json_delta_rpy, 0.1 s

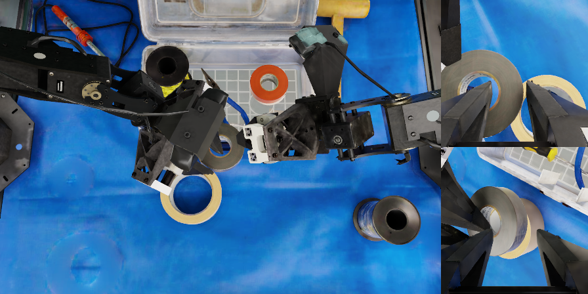R -17 -36 186, 13 65 -75, 37 -74 -57, 36. L -51 23 172, -29 -59 -75, -90 43 1, 23. Camera -140 11 678, 21 0 -98, 1 -100 0

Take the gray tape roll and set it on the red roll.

{"right": {"position": {"x": -0.8, "y": -0.3, "z": 0.7}, "grip": 0.59}, "left": {"position": {"x": 0.0, "y": 0.0, "z": 0.3}, "grip": 0.00}}
